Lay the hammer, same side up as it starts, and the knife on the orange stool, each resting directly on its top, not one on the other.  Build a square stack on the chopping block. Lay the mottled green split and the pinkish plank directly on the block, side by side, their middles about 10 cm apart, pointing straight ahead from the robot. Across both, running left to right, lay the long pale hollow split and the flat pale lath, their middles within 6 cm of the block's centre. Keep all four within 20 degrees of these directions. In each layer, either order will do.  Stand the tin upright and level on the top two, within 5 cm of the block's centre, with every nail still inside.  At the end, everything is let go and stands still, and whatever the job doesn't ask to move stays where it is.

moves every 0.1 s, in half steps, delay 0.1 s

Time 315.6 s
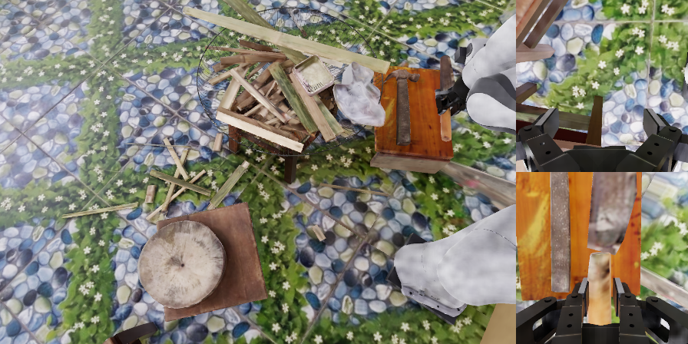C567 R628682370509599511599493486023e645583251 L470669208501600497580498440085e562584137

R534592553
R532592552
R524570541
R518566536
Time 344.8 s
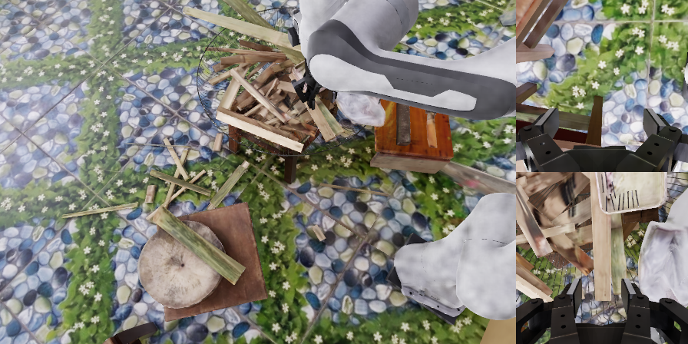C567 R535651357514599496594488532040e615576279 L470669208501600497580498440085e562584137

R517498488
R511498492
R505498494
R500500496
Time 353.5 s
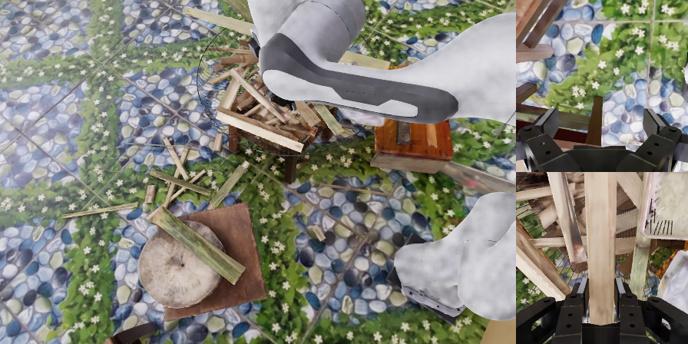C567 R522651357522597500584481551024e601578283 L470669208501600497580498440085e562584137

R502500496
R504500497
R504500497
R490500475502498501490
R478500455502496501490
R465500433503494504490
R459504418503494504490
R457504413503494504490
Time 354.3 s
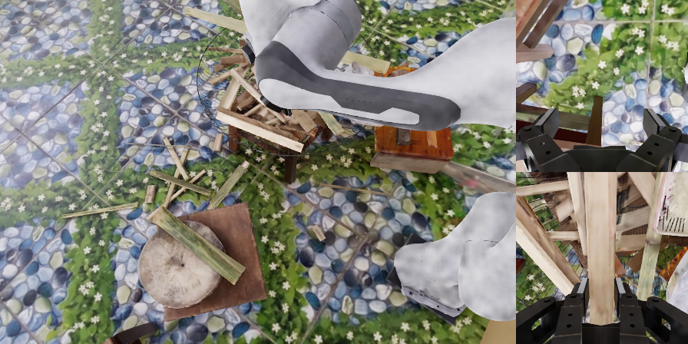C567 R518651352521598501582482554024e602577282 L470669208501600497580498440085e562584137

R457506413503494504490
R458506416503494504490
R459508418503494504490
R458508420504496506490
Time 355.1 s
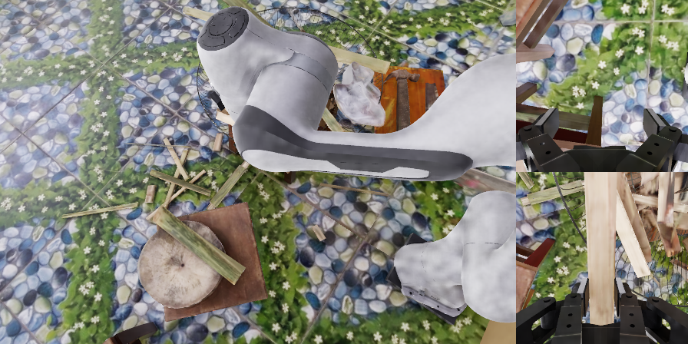C567 R504650326519598503576483562024e602577278 L470669208501600497580498440085e562584137

R450510423504494506490
R449510425504496506490
R447510424503496508490
R444510424503496508490
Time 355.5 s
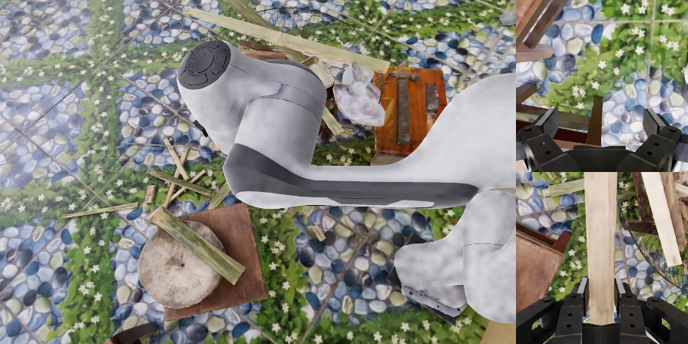C567 R498650313517598504573484566024e601577276 L470669208501600497580498440085e562584137

R441510425504496506490
R439512426504496506490
R434512426504496506490
R430514426502494505490
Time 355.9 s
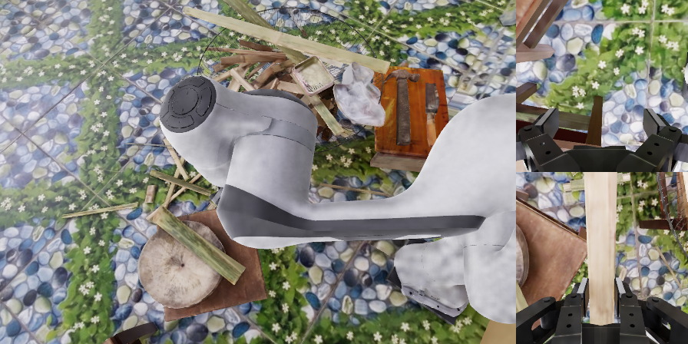C567 R492650301514599506570486570024e600577274 L470669208501600497580498440085e562584137

R430514426502494505490
R427516427502494505490
R427518427502496505490
R428520425502496505490
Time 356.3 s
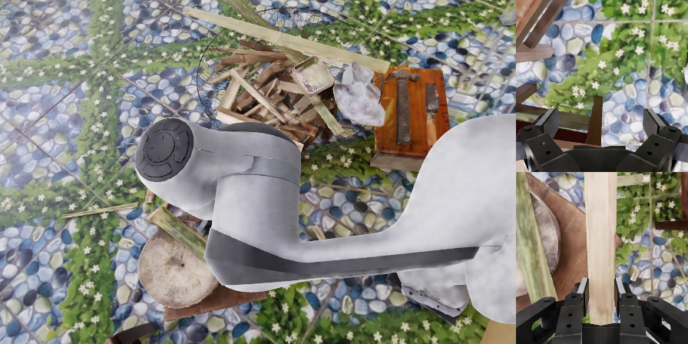C567 R485651289512599507567487573024e596578273 L470669208501600497580498440085e562584137

R426522424502496505490
R426526424
R425528426502498505490
R427532427502498505490
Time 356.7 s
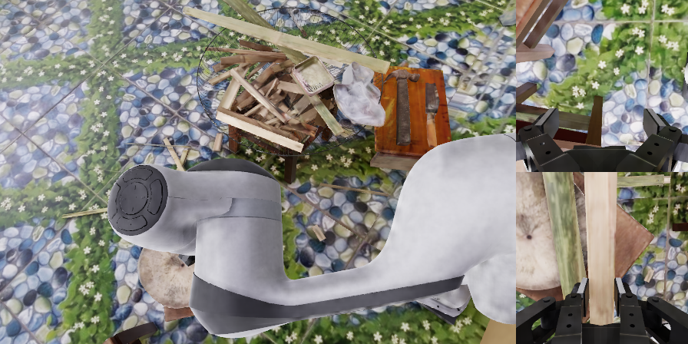C567 R478653277511599507564488576024e591579272 L470669208501600497580498440085e562584137

R426534429502498505490
R428536430502498505490
R427536432503496504490
R425538431504496505490
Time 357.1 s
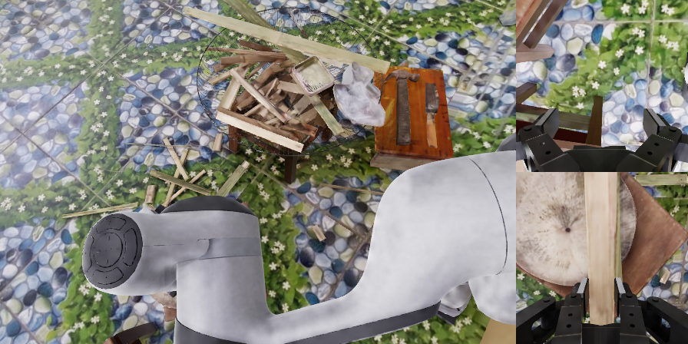C567 R471657265509599506561489578024e585582270 L470669208501600497580498440085e562584137

R426538433504496505490
R438530455504498505490
R450522479506502505490e458524499 Le500500500
R462512499506504505490e470516507 Le500500500
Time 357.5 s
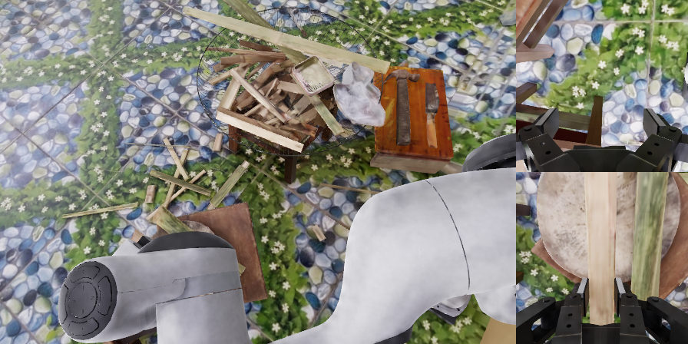C567 R465661254509599506559490580024e578585269 L470669208501600497580498440085e562584137

R469506509506504505490e478512511 Le500500500
R474504511504504505490e483510516 Le500500500
R476506512504504505490e482510518 Le500500500
R472522497
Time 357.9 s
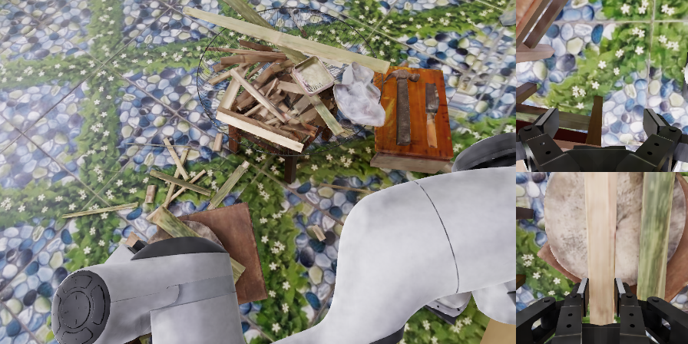C567 R463661254508599507559490580024e576586270 L470669208501600497580498440085e562584137

R478524491e478514511 Le500500500
R486520488e481510511 Le500500500
R491512491e489506512 Le500500500
R496502495e495504513 Le500500500
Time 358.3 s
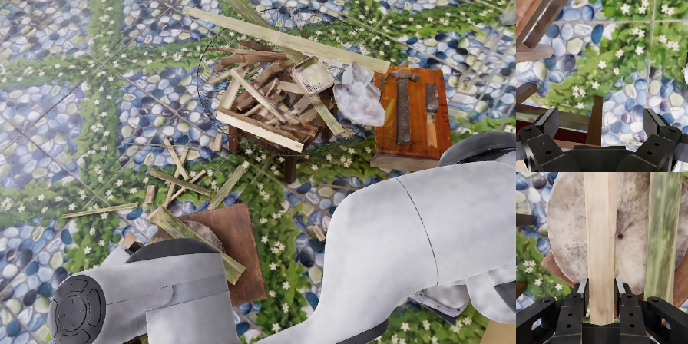C567 R460664254507599508560489579024e573588272 L470669208501600497580498440085e562584137

Re497502514 Le500500500
Re499502515 Le500500500
Re497502514 Le500500500
R496514489500496500490
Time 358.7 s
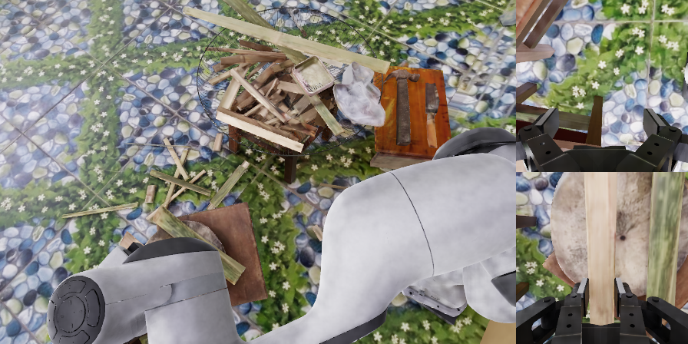C567 R460664253506599508560490579024e573588273 L470669208501600497580498440085e562584137

R496516489e490508511 Le500500500
R498514490e489508512 Le500500500
R498508495e492506516 Le500500500
R498504499e494506517 Le500500500
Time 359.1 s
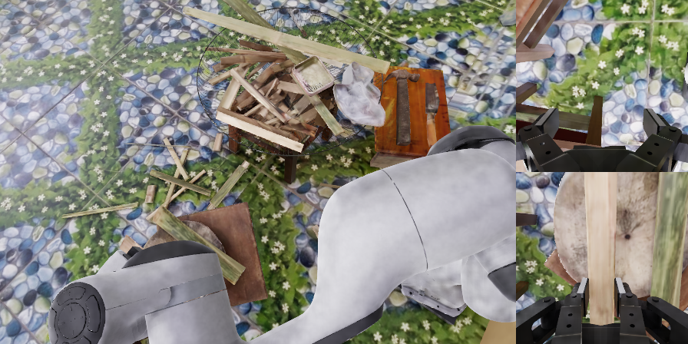C567 R460665252506599508559490580024e572589275 L470669208501600497580498440085e562584137

R495512493
R496512491e489508512 Le500500500
R495514488
R496520489
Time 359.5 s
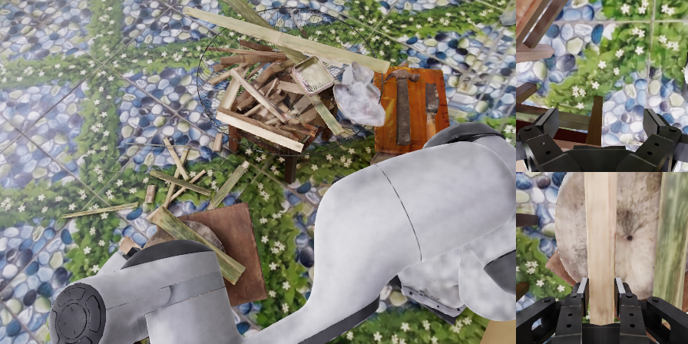C567 R459666252506599508559490580024e571590277 L470669208501600497580498440085e562584137

R496524494
R497526496
R499526497
R500526496
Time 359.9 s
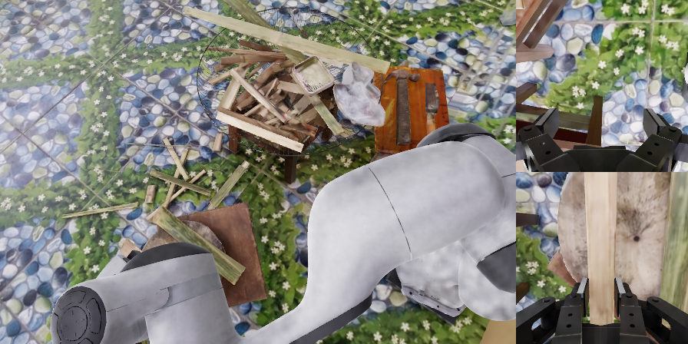C567 R458669251506599508559490580024e569591278 L470669208501600497580498440085e562584137

R502526496
R505526496
R506522496
R508518497
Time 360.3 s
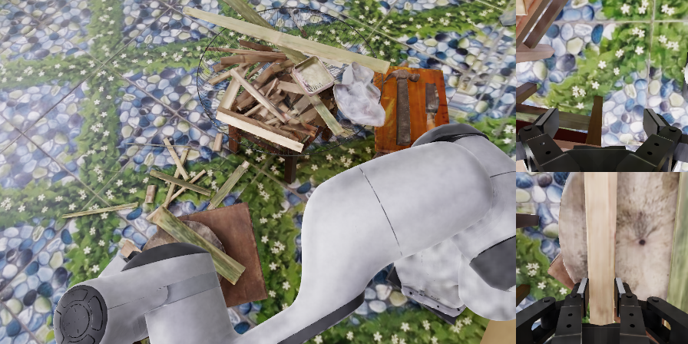C567 R457671251507600507559490580024e568592278 L470669208501600497580498440085e562584137

R508512497
R510508498504498502518
R510508498504498502518
R510508498502498501518
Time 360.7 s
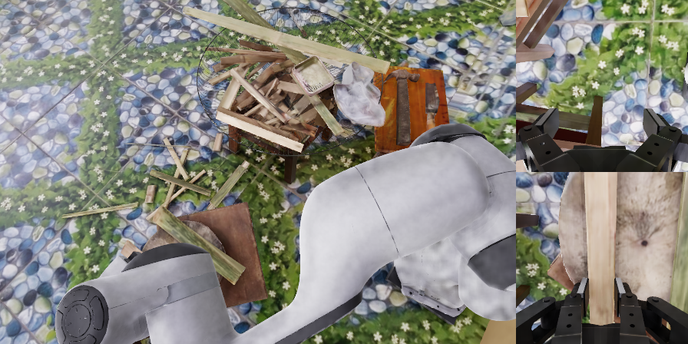C567 R457672251507600507559490580024e568592279 L470669208501600497580498440085e562584137

R510506498502500501511
R510504503
R507498504
R507498504
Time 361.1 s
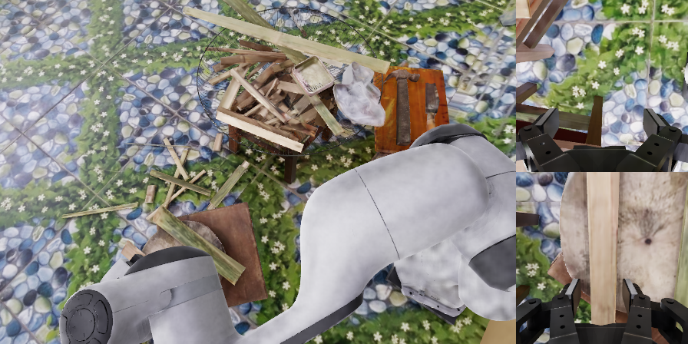C567 R457674250506600507559491580042e568592278 L470669208501600497580498440085e562584137

R507498504
R505498503
hold
hold
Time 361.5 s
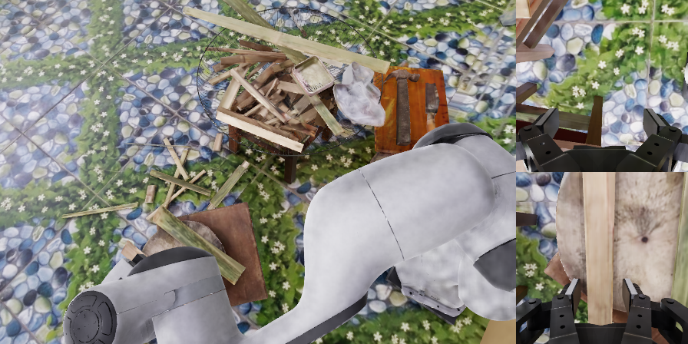C567 R458673250506599508559490580042e569591278 L470669208501600497580498440085e562584137

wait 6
R498472499
R499446502
R506424523
R518410543497502496500
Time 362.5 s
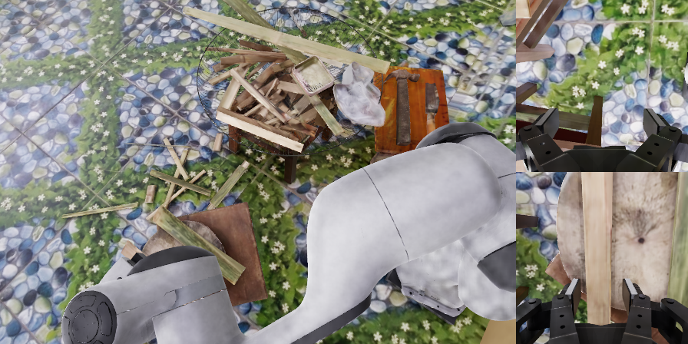C567 R458671251504600509560490580042e570590278 L470669208501600497580498440085e562584137

R528412564496502495500
R535420576494502495500
R539436583492502494500
R541450582493500492500
